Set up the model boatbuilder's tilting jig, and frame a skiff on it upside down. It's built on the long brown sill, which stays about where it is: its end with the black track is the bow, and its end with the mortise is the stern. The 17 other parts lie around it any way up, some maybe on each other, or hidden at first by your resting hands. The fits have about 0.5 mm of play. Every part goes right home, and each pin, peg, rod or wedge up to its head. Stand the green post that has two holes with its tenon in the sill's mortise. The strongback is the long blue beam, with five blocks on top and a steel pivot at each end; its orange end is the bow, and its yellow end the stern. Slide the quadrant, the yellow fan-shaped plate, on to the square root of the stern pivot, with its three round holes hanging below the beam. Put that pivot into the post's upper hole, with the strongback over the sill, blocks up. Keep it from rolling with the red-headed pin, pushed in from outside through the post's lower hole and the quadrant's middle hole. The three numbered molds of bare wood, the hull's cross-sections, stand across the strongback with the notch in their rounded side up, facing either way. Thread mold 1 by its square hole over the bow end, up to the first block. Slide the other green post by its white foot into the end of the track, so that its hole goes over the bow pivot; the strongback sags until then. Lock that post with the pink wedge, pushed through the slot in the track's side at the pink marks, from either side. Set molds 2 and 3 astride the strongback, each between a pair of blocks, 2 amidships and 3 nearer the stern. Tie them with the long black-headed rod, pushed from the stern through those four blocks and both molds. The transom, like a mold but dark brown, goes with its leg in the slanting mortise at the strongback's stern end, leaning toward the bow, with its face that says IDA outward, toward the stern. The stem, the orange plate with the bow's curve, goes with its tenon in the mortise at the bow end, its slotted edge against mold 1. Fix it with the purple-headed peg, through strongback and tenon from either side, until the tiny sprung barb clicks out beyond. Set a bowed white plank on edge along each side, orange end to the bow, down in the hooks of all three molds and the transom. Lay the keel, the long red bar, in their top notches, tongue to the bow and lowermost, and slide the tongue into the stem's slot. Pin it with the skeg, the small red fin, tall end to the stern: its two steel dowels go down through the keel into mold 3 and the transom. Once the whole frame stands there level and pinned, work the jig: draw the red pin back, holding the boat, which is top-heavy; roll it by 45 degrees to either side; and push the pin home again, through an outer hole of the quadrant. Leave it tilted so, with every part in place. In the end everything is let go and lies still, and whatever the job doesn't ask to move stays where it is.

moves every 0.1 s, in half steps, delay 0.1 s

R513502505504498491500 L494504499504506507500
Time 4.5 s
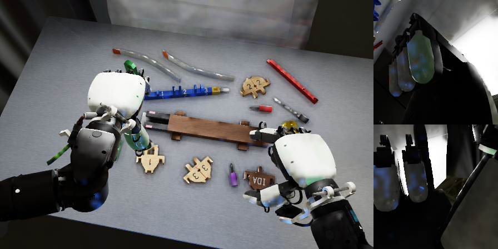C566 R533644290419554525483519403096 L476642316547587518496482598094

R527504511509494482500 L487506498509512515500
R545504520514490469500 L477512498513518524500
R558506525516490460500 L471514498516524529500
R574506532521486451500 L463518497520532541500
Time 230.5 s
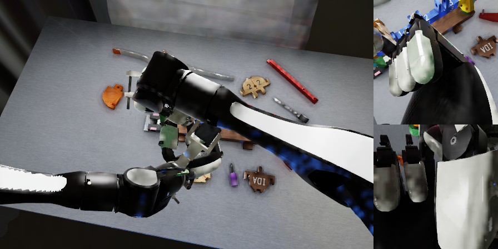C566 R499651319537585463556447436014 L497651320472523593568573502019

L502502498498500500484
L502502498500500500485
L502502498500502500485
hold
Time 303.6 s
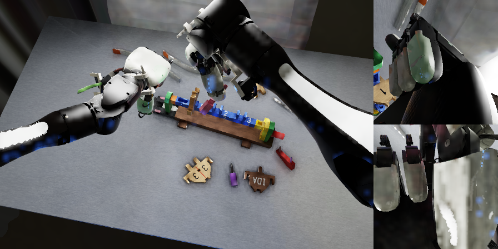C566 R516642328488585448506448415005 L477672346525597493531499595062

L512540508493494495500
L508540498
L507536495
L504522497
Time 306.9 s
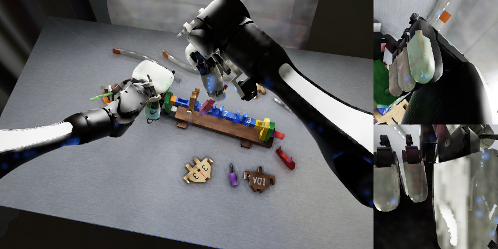C566 R516642328488585448506448415005 L479685346526596492530500595046

hold
hold
hold
L500500498
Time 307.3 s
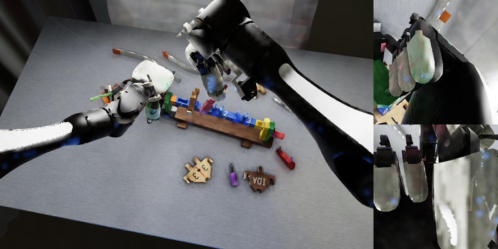C566 R516642328488585448506448415005 L479685346526596492530500595046

L497498495500498500490
L494498491500496500490
L493500487500494500490
L493500483500494500490
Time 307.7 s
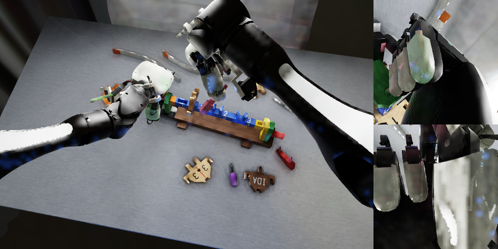C566 R516642328488585448506448415005 L479685344526596493528499596046

L492500479498494500490
L487500476498492500490
L485498476500492498490
L483500477500492500490
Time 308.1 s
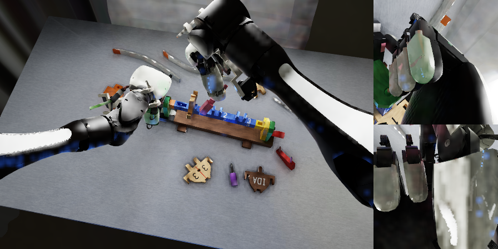C566 R516642328488585448506448415005 L478685341527596494524499597046

L479500478498492502490
L479498478498492502490
L477498478500492502490
L478500480500494502490
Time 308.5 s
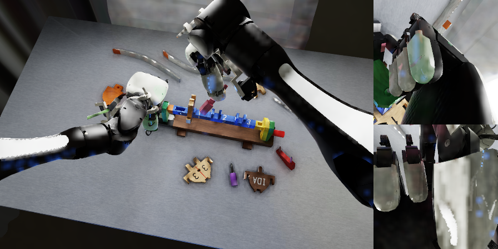C566 R516642328488585448506448415005 L476685337529596495518500598046

L476500484501494504490
L477500488501496504490
L480500490499496504490
L480500494
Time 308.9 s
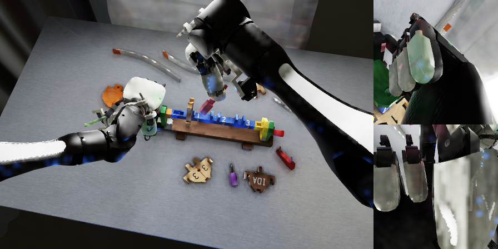C566 R516642328488585448506448415005 L476685334530595495515500599046

L481500498
L482500500
L482500500
L482500500
L482500502
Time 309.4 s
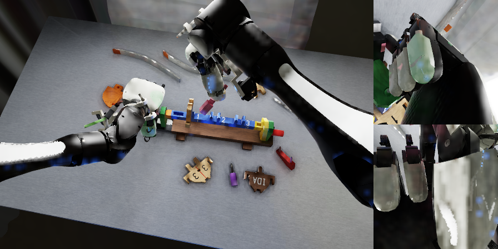C566 R516642328488585448506448415005 L475685333530595495515500599046

L484500503
L486500503
L488500502
L491500504
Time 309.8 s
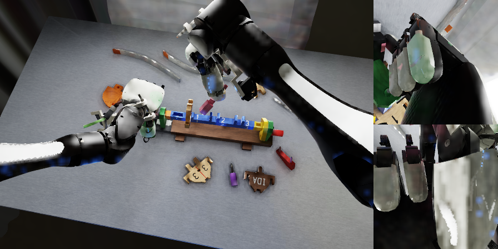C566 R516642328488585448506448415005 L475685333529596494516501599046

L491500504
L491500504
L493500504
L493500504
L493500504
L493500504
L495500503
L495500503
L495500503
L495500503
L495500503
L495500503
L495500503
L491500504
L489500506
L485500509
L484500509
L482500512
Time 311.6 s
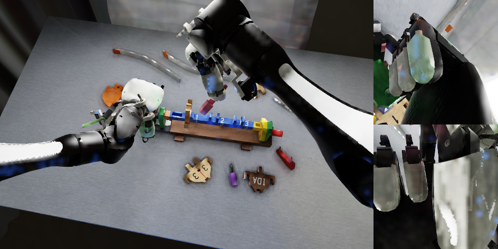C566 R516642328488585448506448415005 L474685333529596494517501599046

L480500512
L482498512
L482498512
L484500511
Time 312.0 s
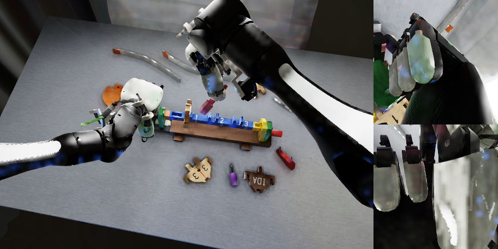C566 R516642328488585448506448415005 L474685333529595493518502598046

L484498511
L484498511
L484498511
L484498511
L484498511
L484498511
L484498511
L484498511
L484498511
L484498511
L488500511
L490500510
L490500510502496502520
L490500510502496502520
L490498510502496502516
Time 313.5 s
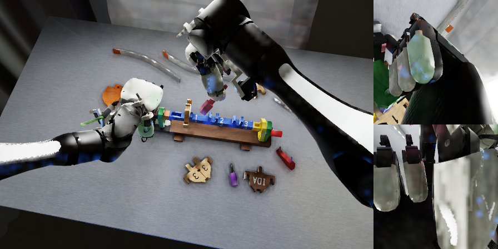C566 R516642328488585448506448415005 L468686335524597496514500599052

L513496502501498494510
L541500490498504488507
L542504483496506491505
L530502488497504495505
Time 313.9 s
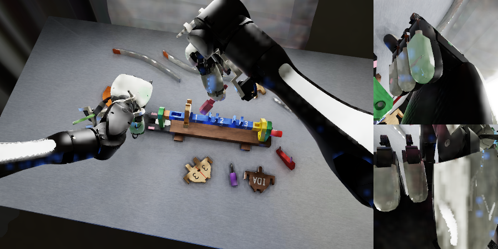C566 R516642328488585448506448415005 L469685335526596496514500599055

L515498495
L504498501
hold
hold
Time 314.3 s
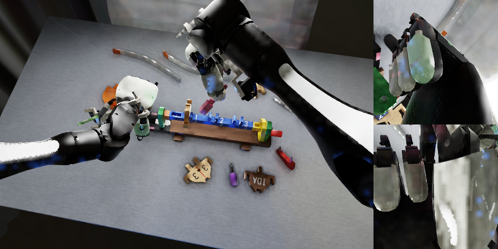C566 R516642328488585448506448415005 L471685335527596496514500599056

hold
R501498496 L498482500
R500494492500496498499 L496462501
R499494494 L498450498495496487500
R499496496 L494444499493488473500
L493446495485480458500
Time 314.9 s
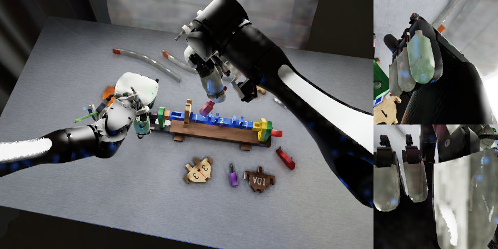C566 R516642327490584447507448415005 L472678334536593493512503599056

L496448493482474449500
L498452488477472445496
L499454484475472446500
L502456479473472446500
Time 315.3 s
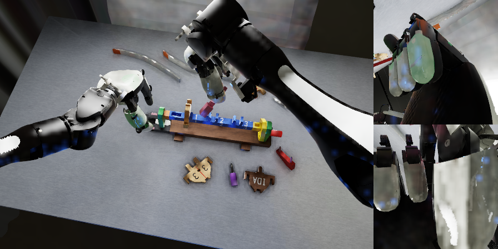C566 R516642327490584447507448415005 L475668331571570490496518598056

L504460477471472447500
L507464474467472449495
L509468474465474450495
L515466473463472448494
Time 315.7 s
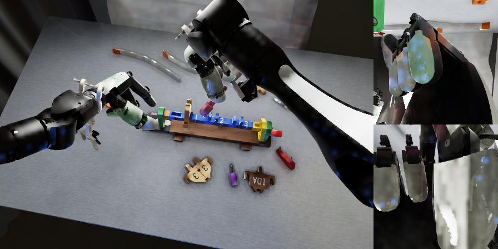C566 R516642327490584447507448415005 L479660327595532496489543589053

L514472469462476455495
L518470470460474453494
L521470471460474453500
L523474471458476453494
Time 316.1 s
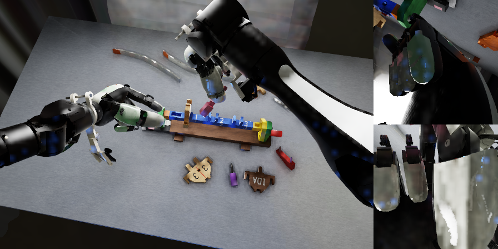C566 R516642327490584447507448415005 L484652321599494514494573568047

L524474469456478454500
L527476470454478456494
L529476470453478456500
L531476471453478456495
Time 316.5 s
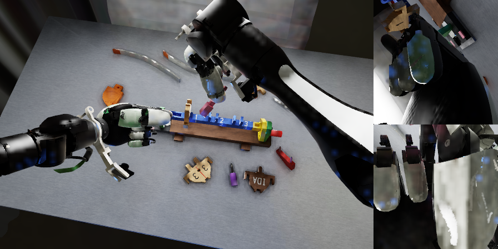C566 R516642327490584447507448415005 L489646317588471537512590542041

L531476473451480457500
L532478475449480457494
L533480473449484459495
L536482474449484459495
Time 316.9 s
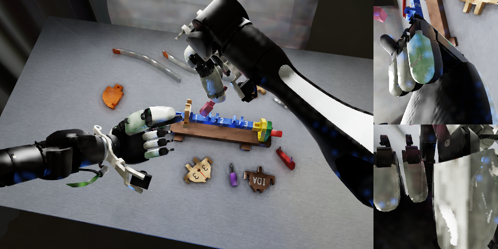C566 R516642327490584447507448415005 L493642315571464561534593515037

L536484476449484459500
L535486483447482460500
L536488487447482460500
L535492493449484461500
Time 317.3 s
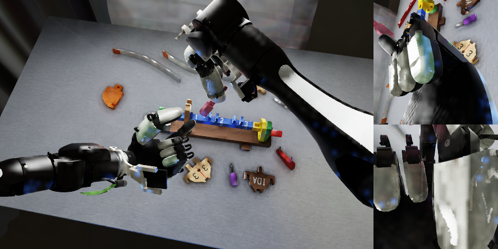C566 R516642327490584447507448415005 L500639312548476584561578487035

L532496498449484461500
L529502502455486468500
L525506503460488471500
L522512510471492479500
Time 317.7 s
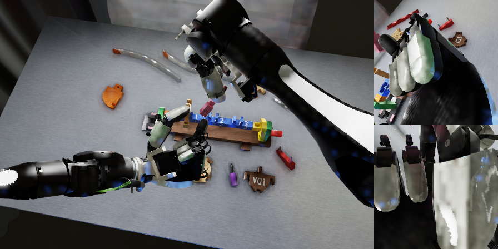C566 R516642327490584447507448415005 L504639313536493593577558474035

L520520518481494486500
L515524525491496494500
L513528526
L509516515
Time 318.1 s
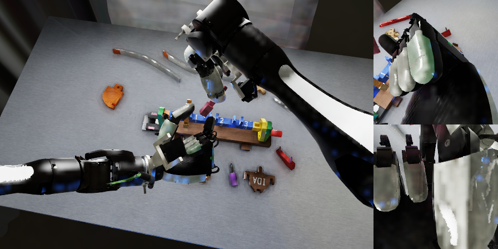C566 R516642327490584447507448415005 L507644318533499595582551472035

L505506505
hold
hold
hold
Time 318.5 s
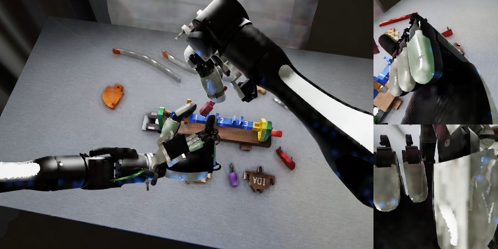C566 R516642327490584447507448415005 L507644318533499594582550472035

hold
L504508507502502500500
L507514515
L508520519
L507522517
L507520513
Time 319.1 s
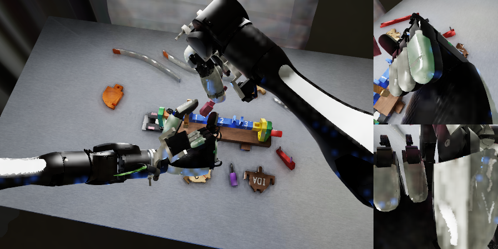C566 R516642327490584447507448415005 L509647322534498594582550472035

L504518511
L504514507
L501510506
L500508502
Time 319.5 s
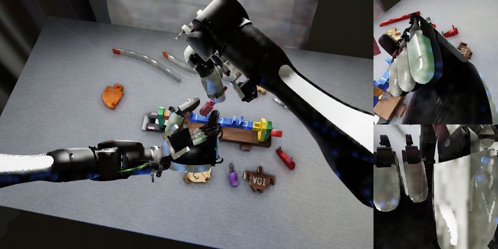C566 R516642327490584447507448415005 L510649323534498594582550472034

L500504500
hold
hold
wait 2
L498502500500502502468
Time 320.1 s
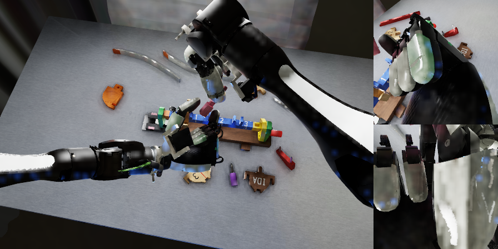C566 R516642327490584447507448415005 L510649323534498594581550471027

L498502500500500502468
L498500500500500500482
L500500500498500500490
L500500500500500500490
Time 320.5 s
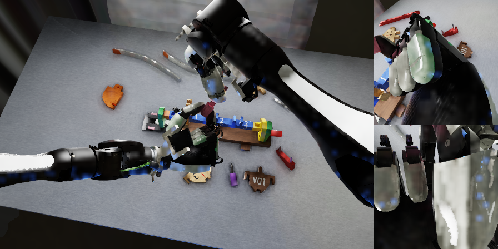C566 R516642327491584447507447415005 L510649323535498594581551471013

L500500500500500500490
hold
hold
hold
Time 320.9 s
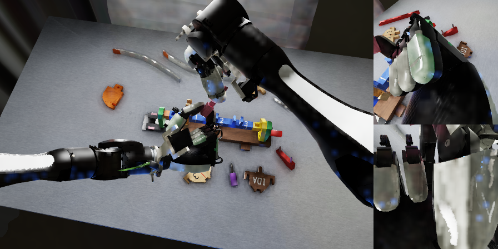C566 R516642327491584447507448415005 L509649323534498594581551471013

hold
R498500500500500500516
R498500500500500500516
R500500500500500500510
R502500500500500500507
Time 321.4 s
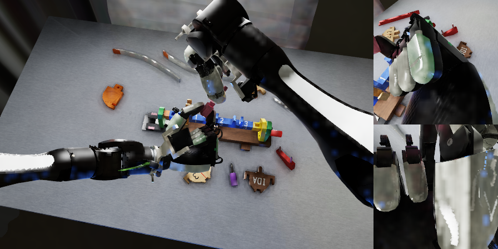C566 R516642327490585447507448415010 L509649323534499594581551471013

R502500500500500500505
R502500500500500500505
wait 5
R500484510
R502470520
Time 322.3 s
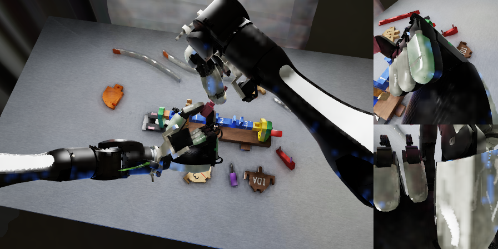C566 R516641327490584447507448415012 L509649323534499594581551471013

R502460528502502502514 L486506493492498500490
R499458527504502501514 L472514483483496497490
R497468517504502501531 L453526471473492497490
R498476511504502501528 L440534463467488496490
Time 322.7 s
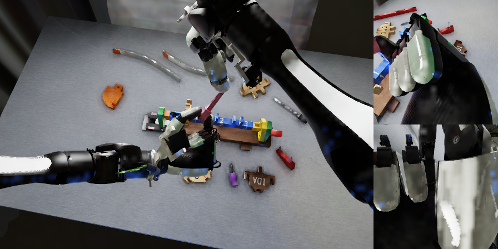C566 R517633332490586450507450414029 L504654319531512594583545467013

R499486504502500500539 L425544450456484495490
R500492500500500500532 L415554442447482492490
R500496498498500500537 L411566442445480491490
R501498496498500500527 L410574447445478491490
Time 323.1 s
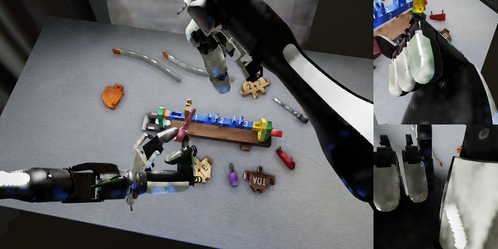C566 R517632332490586450507450413060 L491664309522540589589528465013

R501498496498500500528 L417582453447476490490
R499498496498500500521 L427584460451476489491
R498500492498500498518 L440576475458476486491
R500502490496500499513 L454570485464476485491
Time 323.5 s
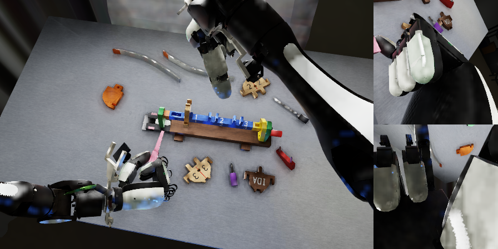C566 R517632331490585449507449414083 L476679302512568572596510475013

R498502492496500499509 L470550504473480485491
R499502496498500498506 L481536516481486487491
R500502498500500500505 L493516528493492493491
L500506533
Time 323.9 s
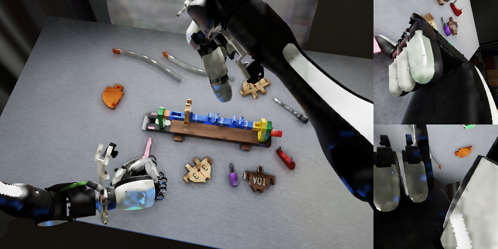C566 R517632330490585448507448415089 L472687304511577563599498485013

L502502522
L498502513
hold
hold
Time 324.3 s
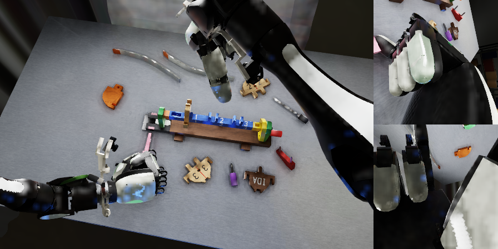C566 R517632330490585448507448415089 L472687306511577563599499485013

hold
L501502506
L500502510498502502491
L500504510
L498504513
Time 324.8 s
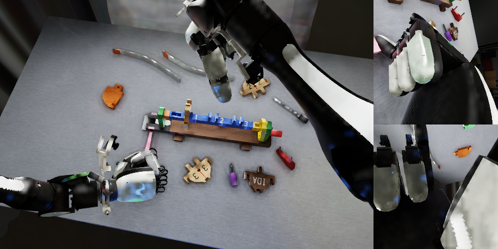C566 R517632330490585448507448415089 L472687307511577562599499484013

L498504509
L497504505
L496504503
L496504503
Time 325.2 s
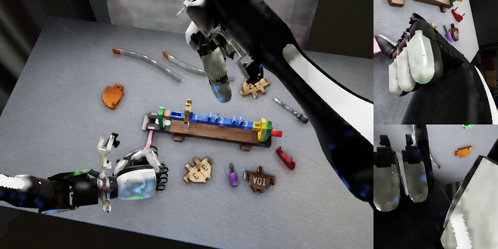C566 R517632330490585448507448415089 L473687308511577563599499484013

L498504500
L498504500
L498504500
L498504500
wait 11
L500504498
L499508496502498502491
L499506496
L499506494
L499506494
